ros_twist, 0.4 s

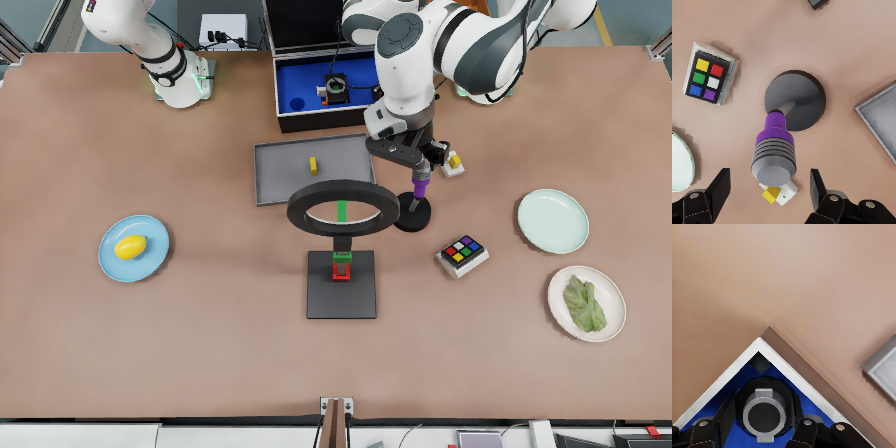R 86 166 71, 0 1 -100, 78 -63 -1, 51. L 423 209 247, 5 30 -95, -52 -81 -28, 69. Camera 820 19 943, -33 -1 -94, 0 100 -1

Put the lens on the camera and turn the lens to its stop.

right_twist: {linear: {x: 0.001, y: -0.001, z: 0.000}, angular: {x: 0.00, y: 0.00, z: 0.00}}
right_gripper: {position: 0.051}
left_twist: {linear: {x: 0.000, y: 0.000, z: 0.000}, angular: {x: 0.00, y: 0.00, z: 0.00}}
left_gripper: {position: 0.070}
